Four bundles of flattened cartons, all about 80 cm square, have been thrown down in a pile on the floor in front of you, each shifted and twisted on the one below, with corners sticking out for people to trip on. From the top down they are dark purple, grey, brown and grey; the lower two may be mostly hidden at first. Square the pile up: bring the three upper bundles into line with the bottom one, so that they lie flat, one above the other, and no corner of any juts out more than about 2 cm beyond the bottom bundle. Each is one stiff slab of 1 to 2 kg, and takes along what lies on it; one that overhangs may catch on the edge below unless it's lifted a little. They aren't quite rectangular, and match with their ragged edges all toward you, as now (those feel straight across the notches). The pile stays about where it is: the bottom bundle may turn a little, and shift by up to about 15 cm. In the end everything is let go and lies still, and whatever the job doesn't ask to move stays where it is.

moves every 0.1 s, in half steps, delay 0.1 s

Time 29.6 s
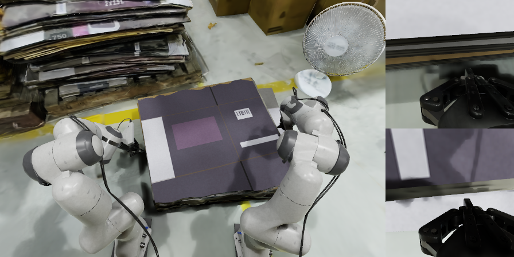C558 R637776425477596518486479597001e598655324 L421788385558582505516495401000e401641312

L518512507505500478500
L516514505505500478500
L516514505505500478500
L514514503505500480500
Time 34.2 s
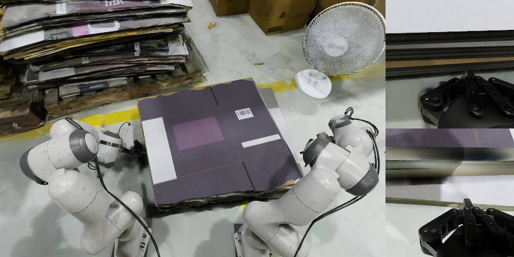C558 R662777379442581508490483598001e620658313 L429788383570571512520496402000e397643313

R531502444489494515500 L597440477503504486500
R538508432487494515500 L602440471503504486500
R538512424487494517500 L606440470503502486500
R531508436487492513500 L599440479503504486500
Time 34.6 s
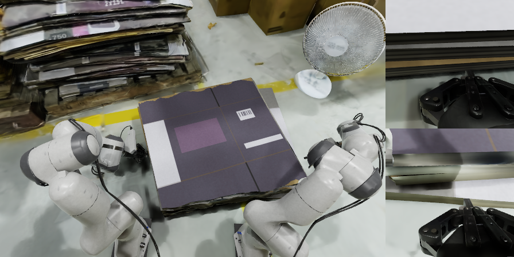C558 R666778370436576506491484598001e624662312 L434789377569571514524496403000e400641311

R534522432487492515500 L603440477503504486500
R532534428485492517500 L607442476503502484500
R525528443487492513500 L599442485505504484500
R514548455485492515500 L601444485505504484500
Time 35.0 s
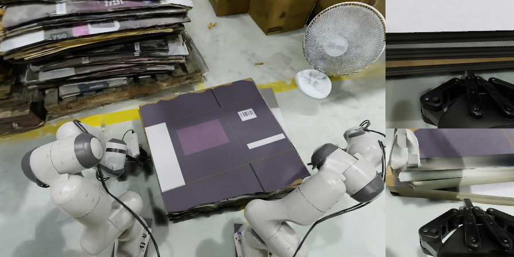C558 R669782361430571504491485599001e630667311 L438789372569570517528496404000e403639309

R506564466485492517500 L601444485505504484500
R501552476485492515500 L592444495505506484500
R505536482487492509500 L590446497505508484500
R509514486490494505500 L588446501505508484500
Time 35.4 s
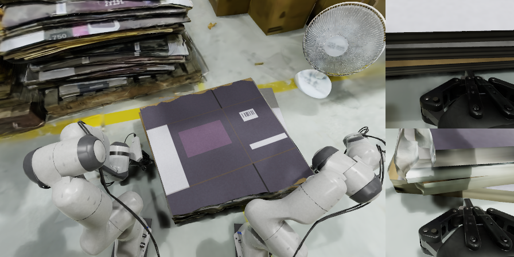C558 R669791358425567501491488599001e634674312 L442788368569570518530496405000e406638307

R511496491492494504500 L584452504505508484500
R509486490492494502500 L582458508505508484500
R509486488492496502500 L566470509503508488500
R507492488494496502500 L550480509502508492500
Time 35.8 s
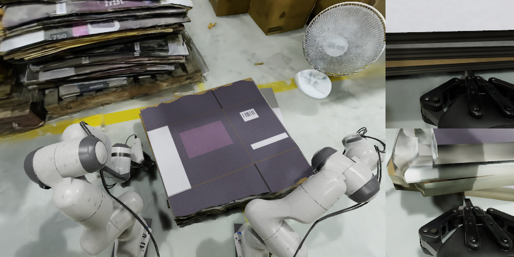C558 R669791358425566499489488599001e635677313 L443789367568570520531496405000e407637307

R505498490494498502500 L536496502500508496500
R502504494 L522510495498506500500
R500500500500500500500 L500500500500500500500
R500500500 L500500500
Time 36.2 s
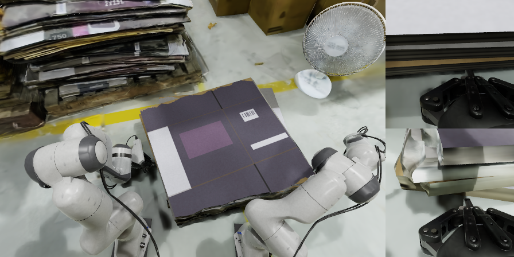C558 R670790357424565497488490599001e635677313 L443790366567572519530496405000e407637307

hold
hold
hold
hold
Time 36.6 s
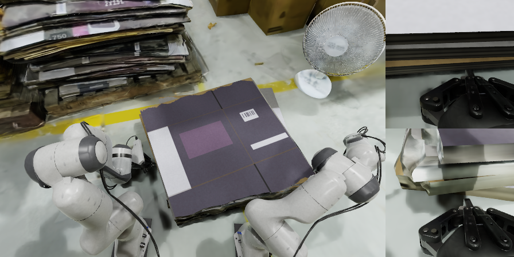C558 R670791357424565497488490599001e635677313 L443790365567572519531496405000e407637307

L500498504
R498496502 L477498523502496500500
R496496502 L454498544502492500500
R496496502500500500500 L437498557502488500500
R496498502 L434500573502488500500
R494498502 L442504581500488500500
R494498502 L451506588498486498500
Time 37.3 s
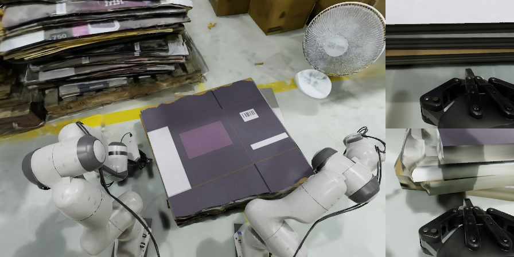C558 R670790357424565497488490599001e635677313 L434788374565572526537501407000e404638307

R494498500 L457510594498486498500
R494498500 L457516598496486498500
R494500498 L457518598496486500500
R494500498498502500500 L459522600496486500500
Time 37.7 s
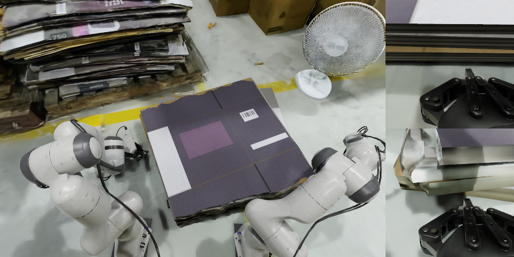C558 R670790357424565497488490599001e635677313 L427787387563571532543503410000e401640310

R494502500 L463522600496486500500
R496502500 L469524597494486500500
L476526575494490500500
R500502502 L483526565494490500500
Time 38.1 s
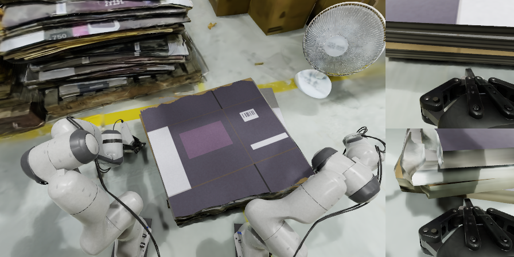C558 R669790357424565497488490599001e635677313 L422786400561570537549504413000e396644314

R502502502 L485528555494492500500
L487528551494492502500
R502502502 L490526546494492502500
L490526540494494502500
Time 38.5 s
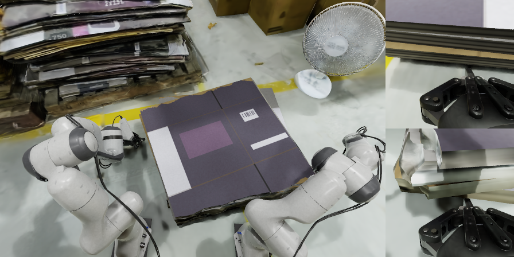C558 R669790357424565497488490599001e635676313 L421786407560570540551504414000e394647317

L492526534494494502500
L490526532492494502500
L491526528492494502500
R498500500 L493526528492494502500
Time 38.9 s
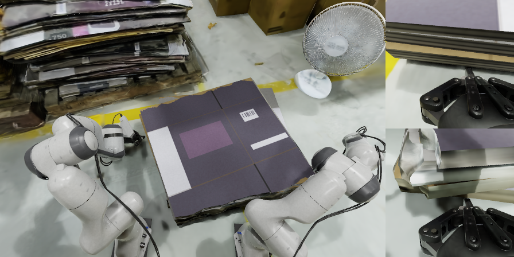C558 R669790357424565497488491599001e635676313 L420787411559570541553505415000e394648318

R498500502 L493526526494496502500
R498500502 L493526520494496502500
L493526514494498502500
L494526508492498502500
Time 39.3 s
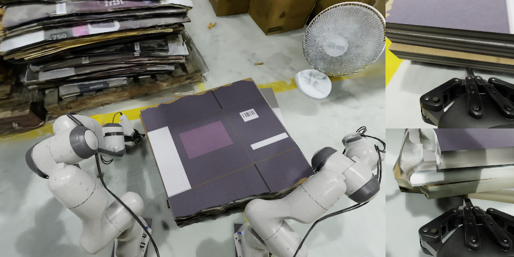C558 R669790357424565497488491599001e635676313 L420787413558570542554505416000e393649319

L496526506492498502500
L496526506492498502500
L496524506492498502500
L498522506
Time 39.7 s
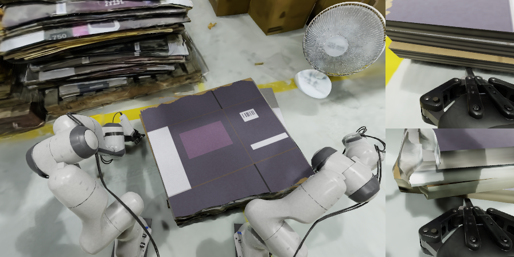C558 R669790357424565497488491599001e635676313 L419788414558571541554504416000e393650320

L498516506
L498508504
hold
hold
